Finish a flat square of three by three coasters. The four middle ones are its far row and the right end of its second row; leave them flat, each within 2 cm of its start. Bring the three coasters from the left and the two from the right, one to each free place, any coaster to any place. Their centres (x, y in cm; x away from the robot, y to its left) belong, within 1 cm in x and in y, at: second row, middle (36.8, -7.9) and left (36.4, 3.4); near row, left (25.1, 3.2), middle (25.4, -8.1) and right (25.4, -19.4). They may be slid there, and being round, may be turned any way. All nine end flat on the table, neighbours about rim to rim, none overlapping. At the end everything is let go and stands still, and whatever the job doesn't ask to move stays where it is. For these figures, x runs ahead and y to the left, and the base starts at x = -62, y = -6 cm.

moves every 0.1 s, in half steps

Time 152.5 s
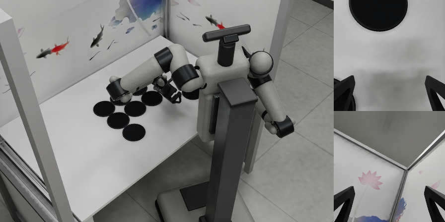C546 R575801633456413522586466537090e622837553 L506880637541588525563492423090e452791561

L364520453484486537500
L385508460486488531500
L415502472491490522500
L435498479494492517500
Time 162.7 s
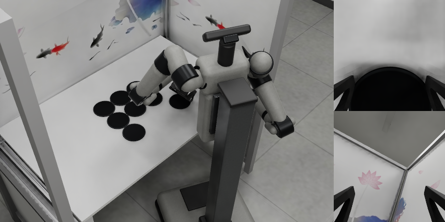C546 R575801633456413523586466537090e622837552 L523893653520596522573500432090e471817580

L462514456497494503500
L464514455
L464514457
L463514458
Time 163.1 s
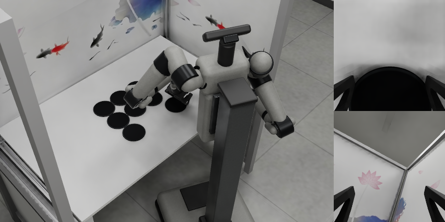C546 R575801633456413523586466537090e622837552 L517892647520595522574500433090e466815574

L464514457
L462514456495500503500
L464514455495502503500
L464514457496504501500
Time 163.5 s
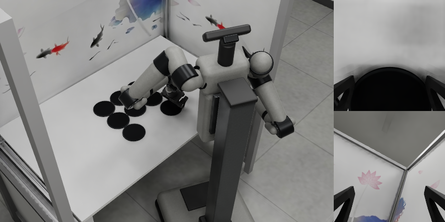C546 R575801633456413523587466537090e622837552 L512893641519596522574501432090e462811569

L467512458496506501500
L465512457495506503500
L464512455495506503500
L462512456495506503500
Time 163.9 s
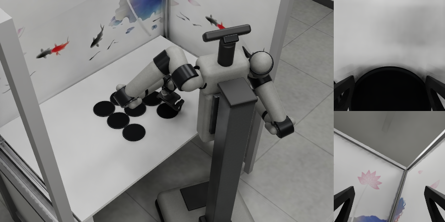C546 R575801633456413523587466537090e622837552 L507892636521595521571500429090e458805565

L462512456495506503500
L462510461497506503500
L460510460497506503500
L460510460495506503500
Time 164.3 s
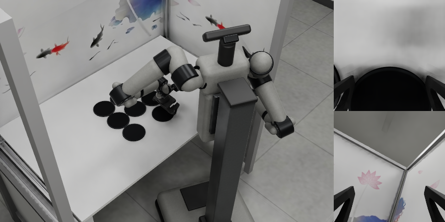C546 R575801633456413523587466537090e622837552 L502892630522596520568500426090e454799561

L460510462497506503500
L460510462497508503500
L462510462497508503500
L463508465497506501500
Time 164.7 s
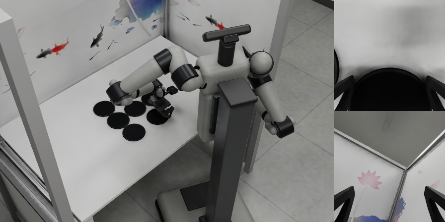C546 R575801633456413523587466537090e622837552 L495893625523596519564500423090e452793558

L475508473
L476508476497504503500
L481508479497506501500
L480506477496506501500
